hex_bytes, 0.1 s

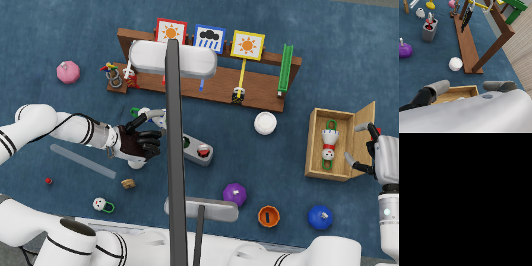R 356 1116 278, -65 57 51, 34 -39 86, 52, tips -3 86 134, -15 131 153, -14 79 81, -30 80 71, -46 83 61. L -83 1130 338, 76 -3 65, 28 92 -28, 45, tips 1 85 130, 20 127 149, 18 80 81, 34 81 71, 54 79 71. Camera 1354, 0 97 26, 100 0 0

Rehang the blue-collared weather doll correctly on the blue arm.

80080080080080080069080080080080080080080080080080080080080080080081580B82F8817BD74EFFF800800800800800800800800800800800800800800800
